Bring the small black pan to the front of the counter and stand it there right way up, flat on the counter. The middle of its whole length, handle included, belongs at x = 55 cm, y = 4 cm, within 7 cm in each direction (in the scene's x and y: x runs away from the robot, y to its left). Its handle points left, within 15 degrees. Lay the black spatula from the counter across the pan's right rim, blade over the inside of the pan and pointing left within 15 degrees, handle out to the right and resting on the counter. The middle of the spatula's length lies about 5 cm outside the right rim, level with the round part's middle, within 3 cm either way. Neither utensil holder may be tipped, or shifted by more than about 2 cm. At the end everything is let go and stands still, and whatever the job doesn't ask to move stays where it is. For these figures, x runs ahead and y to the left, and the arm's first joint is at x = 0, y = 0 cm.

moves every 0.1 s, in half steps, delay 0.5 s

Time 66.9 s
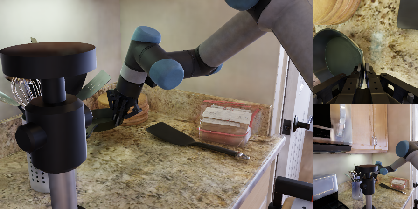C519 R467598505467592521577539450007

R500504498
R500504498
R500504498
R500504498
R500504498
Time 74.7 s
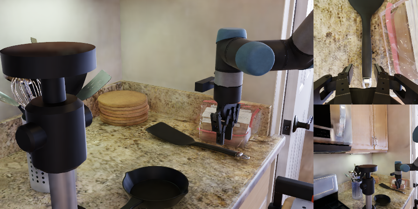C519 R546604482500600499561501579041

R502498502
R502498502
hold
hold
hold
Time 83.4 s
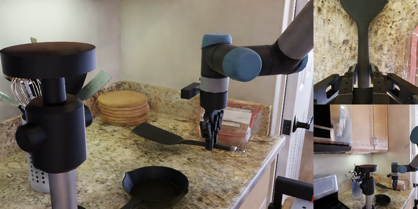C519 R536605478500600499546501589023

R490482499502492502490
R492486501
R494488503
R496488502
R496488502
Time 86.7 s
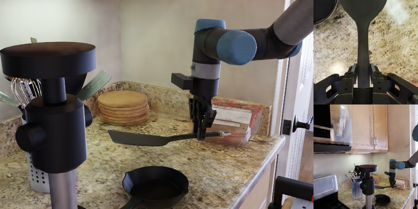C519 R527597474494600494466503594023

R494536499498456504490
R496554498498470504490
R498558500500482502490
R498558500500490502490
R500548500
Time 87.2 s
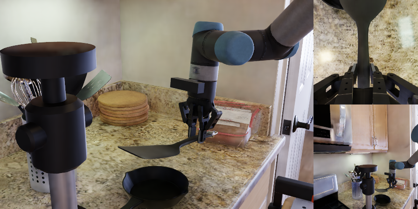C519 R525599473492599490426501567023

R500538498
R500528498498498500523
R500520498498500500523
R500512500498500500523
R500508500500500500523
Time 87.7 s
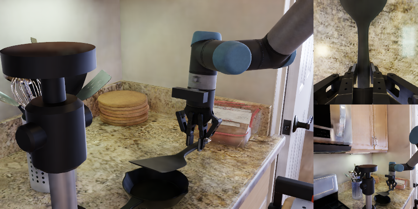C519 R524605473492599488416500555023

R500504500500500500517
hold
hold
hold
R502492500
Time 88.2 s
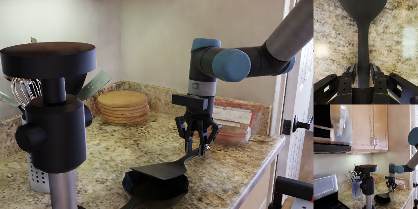C519 R524609473492599488416500554037

R502484500
R500456498
R500428498
R497396490498500502539
R496372482496500502539
R492350469493500505539
R491334457489500507539
R490340453489500509524
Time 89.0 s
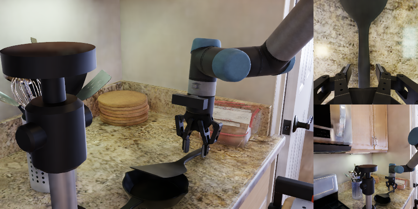C519 R524608472492599487416500554046

R490352453489500509509
R492380463491500507500
R495408472495500505500
R496436482
R499458490
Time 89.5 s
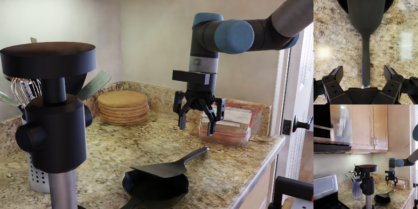C519 R524590469491598484416501554081

R500474496
R498482498
R498486500
R498488500
R498490500
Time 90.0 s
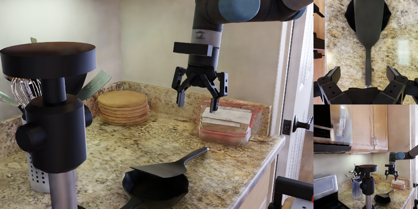C519 R523575463488597479416501554085

R498492500
R500496500
hold
hold
hold
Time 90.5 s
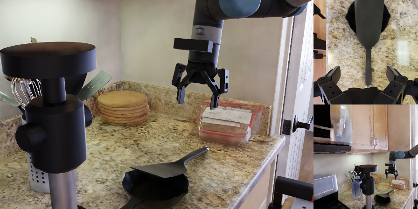C519 R523573463488597479416501554085

hold
hold
hold
hold
hold
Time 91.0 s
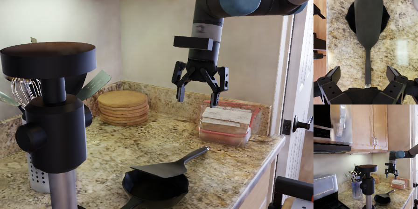C519 R523572463487597480416500554085

hold
hold
hold
hold
hold
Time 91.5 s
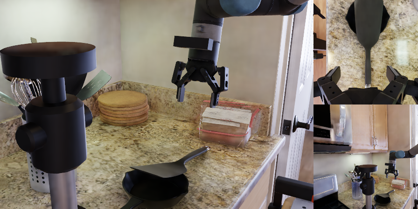C519 R523572463487597480416500554085

hold
hold
hold
hold
hold
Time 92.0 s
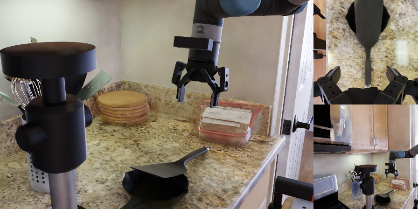C519 R523572463487597480416500554085

done
